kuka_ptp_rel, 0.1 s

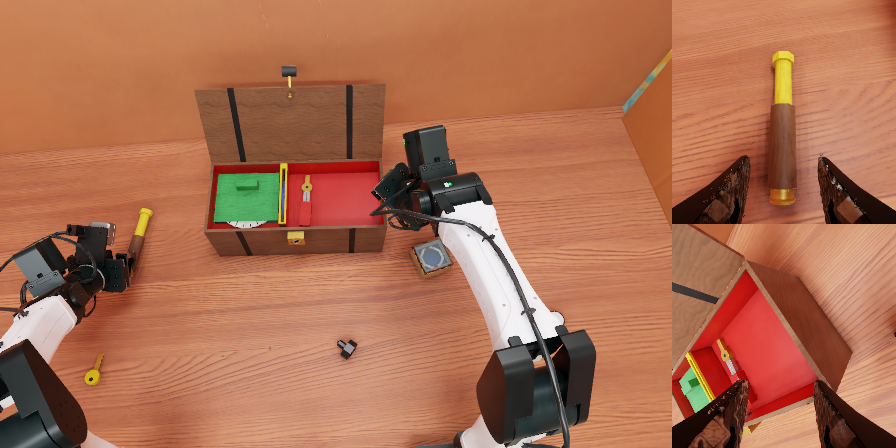R joints 8 103 90 -46 -10 56, 448 -160 192, 48 24 -84, -59 -63 -51, 41. L joints 25 108 59 -3 24 28, 433 382 65, 69 -13 -72, -18 -98 0, 50. Camera 62 -36 909, 43 -3 -90, -9 -100 -1

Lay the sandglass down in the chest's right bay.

R: PTP_REL {A1 -2.52, A2 -0.02, A3 -0.17, A4 -1.41, A5 -2.47, A6 1.33}
R: GRIP(43.1)
L: GRIP(50.1)
